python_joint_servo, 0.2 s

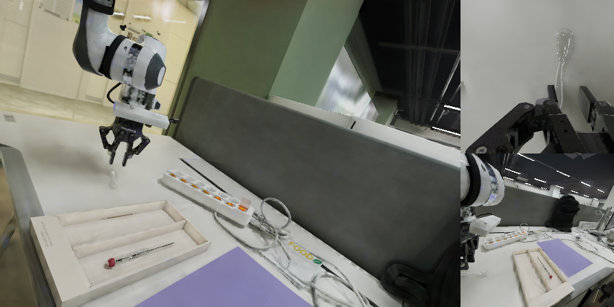R joints 24 35 15 -116 -17 148 -21, 451 377 60, -1 -1 -100, -95 32 1, 30. Camera 123 -220 336, 80 57 -21, 60 -71 37
arm.servo_j([0.421, 0.603, 0.268, -2.027, -0.288, 2.591, -0.375])
arm.gripper.move(0.030)

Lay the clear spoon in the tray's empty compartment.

arm.servo_j([0.447, 0.661, 0.236, -2.021, -0.309, 2.660, -0.359])
